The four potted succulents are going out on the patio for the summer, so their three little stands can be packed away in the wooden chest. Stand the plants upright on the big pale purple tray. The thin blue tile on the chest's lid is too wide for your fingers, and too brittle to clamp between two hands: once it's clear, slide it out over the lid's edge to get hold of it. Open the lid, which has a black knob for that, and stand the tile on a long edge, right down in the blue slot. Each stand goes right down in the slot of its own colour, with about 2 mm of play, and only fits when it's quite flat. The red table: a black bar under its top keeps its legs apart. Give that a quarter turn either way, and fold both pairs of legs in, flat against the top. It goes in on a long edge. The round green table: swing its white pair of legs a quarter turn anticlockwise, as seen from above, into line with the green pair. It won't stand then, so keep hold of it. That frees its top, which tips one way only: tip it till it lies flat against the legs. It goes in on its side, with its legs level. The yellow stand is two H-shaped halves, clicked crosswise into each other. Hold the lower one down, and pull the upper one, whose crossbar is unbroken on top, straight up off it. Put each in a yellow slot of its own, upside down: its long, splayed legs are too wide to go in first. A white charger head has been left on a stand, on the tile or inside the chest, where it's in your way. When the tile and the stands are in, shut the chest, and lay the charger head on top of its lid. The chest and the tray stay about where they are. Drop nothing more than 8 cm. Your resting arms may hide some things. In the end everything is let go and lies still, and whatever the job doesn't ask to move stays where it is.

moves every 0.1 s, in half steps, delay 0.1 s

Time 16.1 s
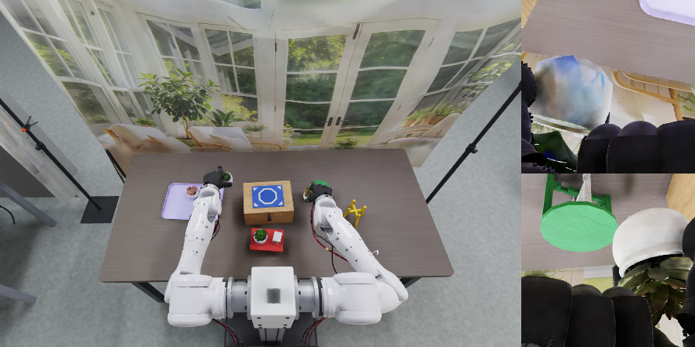C556 R546794421444575535447500415047e595767310 L445792441555573542441498581054e422774313

R347480516 L411602520500492500490
R347480516499494502500 L431620515498494499490
R347480516499494502500e383516554 L438622515498494499490
R375500515e387522527 L460608510497496498490
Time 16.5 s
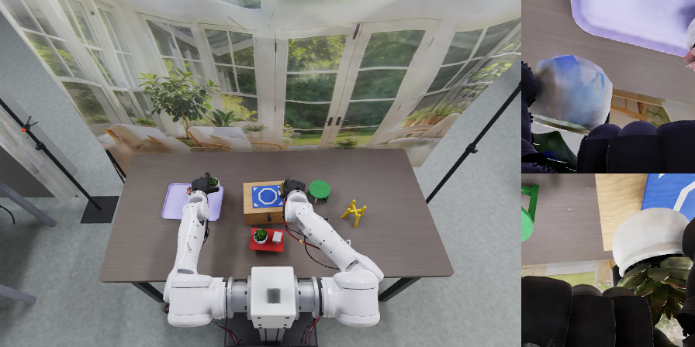C556 R518790424444575534448500415047e579770324 L428812445552572545438496578054e421773315

R397524507 L476590505
R449548501 L493566502
R478556499 L501558498
R498548496e471520465 L504538498
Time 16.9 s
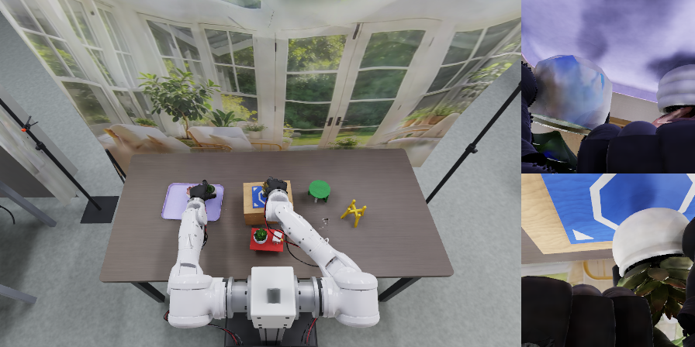C556 R502795426442574534449500414047e564773326 L423828446552572545436498577054e423772320

R499530494e471518468 L503524500
R496516495 L503508502
R497508498 L506502502
R498506499498498499534 L507500500500500500528
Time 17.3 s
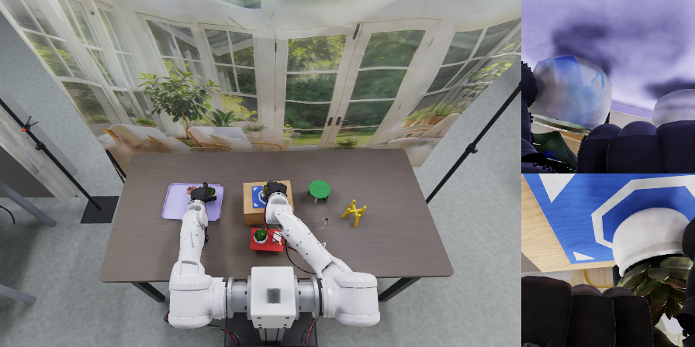C556 R502799426442575533449499414047e560776322 L423833446552573545436498577054e425771322

R498506496498498499534 L506500499500500500528
R500504497500498500518 L506500499500500500517
R500504497 L506502499
L503502500
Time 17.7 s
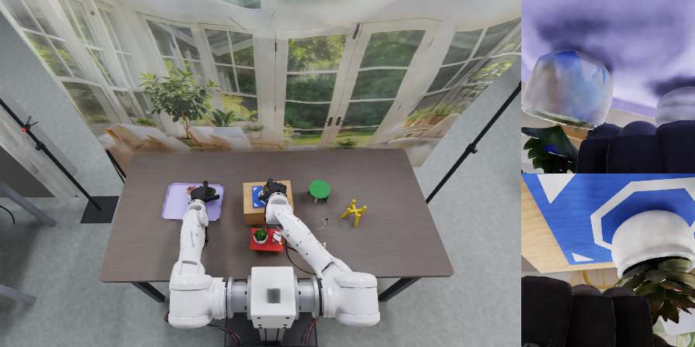C556 R501800426442575533450499414075e560776322 L423832446552572545436498577077e425771322

hold
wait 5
R500470500 L500470500
R500440500 L500440500
R501414498503494500500 L501412498
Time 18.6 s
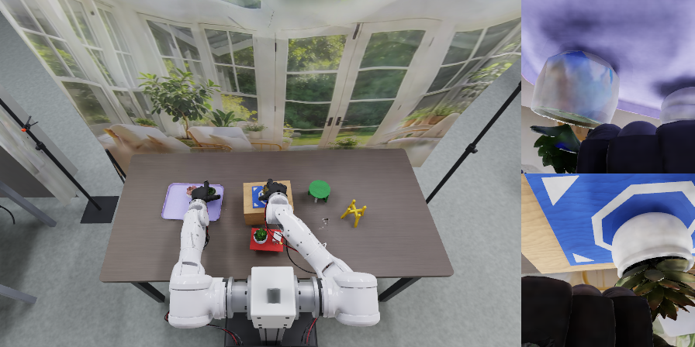C556 R502797425442575532450498413075e561776323 L424830446552573544436499577077e424772320

R502408494503488500500e509490517 L503406492
R517418471504460495496e552494494 L528400466503504500500
R530430447505436494500 L551394443503506500500
R551454440507430490494 L570404425502510501500
